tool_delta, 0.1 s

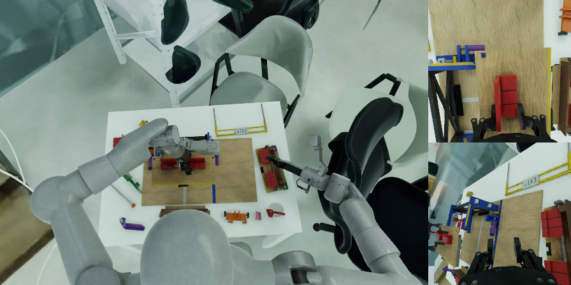R 213 1118 419, -71 42 57, 62 76 21, 29. L -95 1112 396, 25 97 0, 3 -1 -100, 29. Camera 1278, 0 92 40, 100 1 0

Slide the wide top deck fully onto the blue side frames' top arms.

R500500500500500500501 L494498504500500500471
